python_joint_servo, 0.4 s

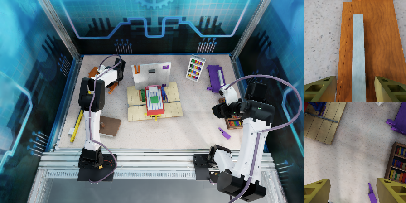R joints -20 53 68 -78 -24 -38, 199 -305 252, 52 24 -82, 42 -91 0, 49. L joints -11 132 97 -36 -42 -64, 509 320 38, 36 61 -70, 87 -50 1, 41. Camera -152 -7 942, 48 2 -88, 0 -100 -2
right.servo_j([-0.348, 0.933, 1.184, -1.355, -0.412, -0.664])
right.gripper.move(0.049)
left.servo_j([-0.186, 2.301, 1.685, -0.633, -0.732, -1.122])
left.gripper.move(0.041)

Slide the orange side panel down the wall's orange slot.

right.gripper.move(0.048)
left.servo_j([-0.161, 2.324, 1.680, -0.568, -0.699, -1.092])
